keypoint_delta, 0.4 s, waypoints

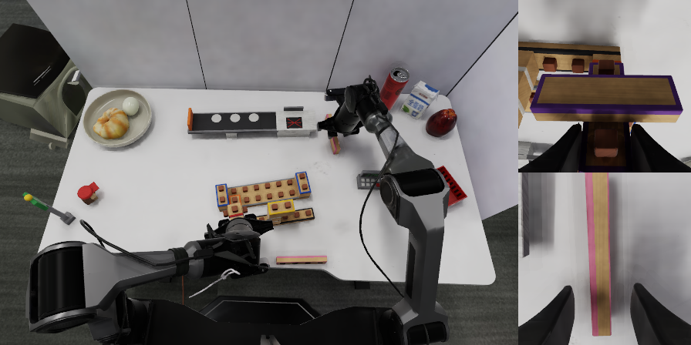R 220 802 494, -2 99 17, 99 0 12, 36. L -57 731 203, -12 87 47, -98 -1 -22, 31. Camera 859, -1 91 42, 100 1 0

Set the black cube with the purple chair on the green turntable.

R500500500504501501495501500 L502500501482499493511500503
